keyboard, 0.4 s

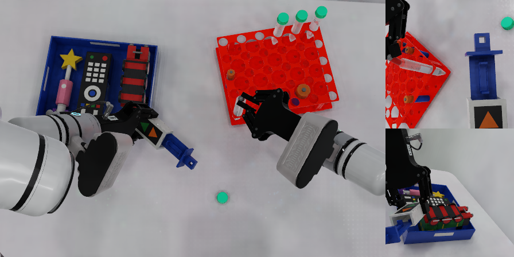R 90 790 268, -63 51 59, 47 -36 81, 9. L -85 829 239, 53 79 31, -48 58 -66, 38. Camera 932, 0 96 27, 100 0 0

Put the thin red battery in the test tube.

R> a1 f3 w1 k2 j1 x9 L> x38
